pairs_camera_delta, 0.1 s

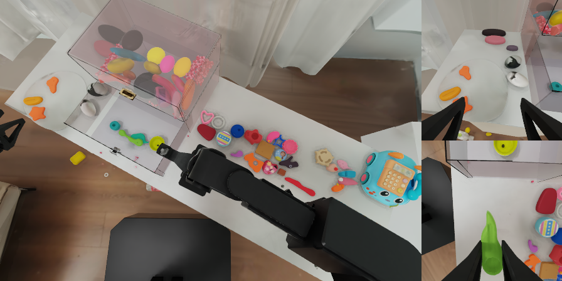R -41 78 529, -22 13 97, 44 -87 22, 22. L -562 -62 548, 32 -69 65, 93 36 -8, 68. Camera 686, 1 -24 -97

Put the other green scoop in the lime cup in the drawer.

R: position x=-61 y=-18 z=-13 rotation rx=+1.0 ry=-1.3 rz=-0.9 grip=-6 | L: position x=+0 y=+0 z=+0 rotation rx=-0.1 ry=+0.0 rz=+0.0 grip=+1
